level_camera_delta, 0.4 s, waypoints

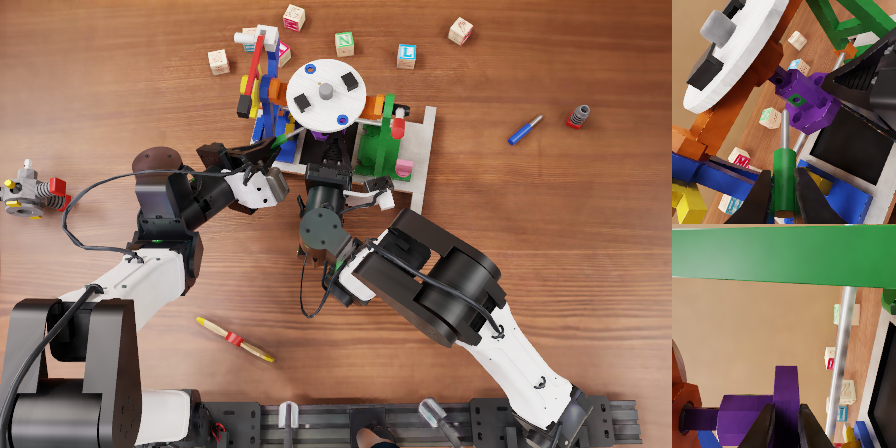R -7 790 384, 16 -3 99, 0 100 3, 12. L -101 740 347, 67 26 69, 34 72 -60, 11. Camera 886, -1 95 30, 100 1 0

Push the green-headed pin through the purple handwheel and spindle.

R498496499499500500488 L500501500500500499489
